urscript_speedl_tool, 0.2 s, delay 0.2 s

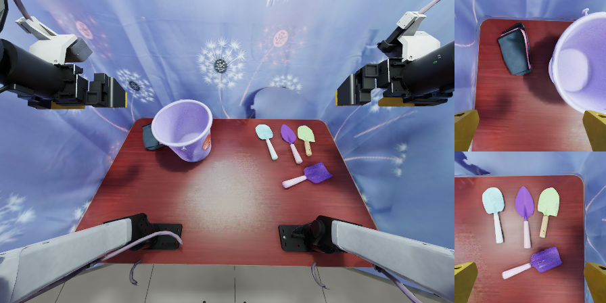R 312 195 250, 0 88 47, 100 2 -2, 94. L -300 194 248, 0 88 47, 100 -1 2, 94. Camera 496, -1 86 51, 100 1 0

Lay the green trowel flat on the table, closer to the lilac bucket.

speedl(in_tool([-0.027, 0.022, 0.136, -0.01, -0.20, 0.09]), a=5) # right
rq_move(35) # right
speedl(in_tool([0.000, 0.000, 0.000, 0.00, 0.00, 0.00]), a=5) # left
rq_move(0) # left
